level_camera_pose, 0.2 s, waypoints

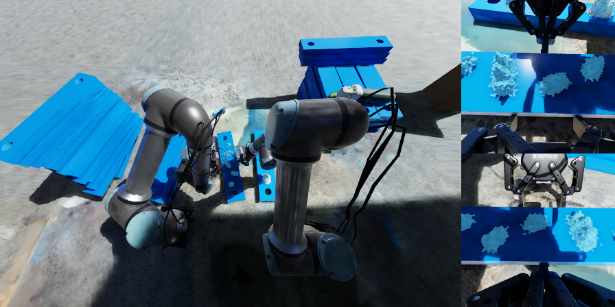R 16 915 354, -49 87 -8, -18 -1 98, 0. L -116 929 330, 49 87 8, 18 -1 -98, 88. Camera 940, -5 91 41, 100 5 0
R504729338451587492482499598000 L471732333549587508518499402088

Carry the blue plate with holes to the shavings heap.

R503727338451587492482499598000 L472730333549587508517500401088
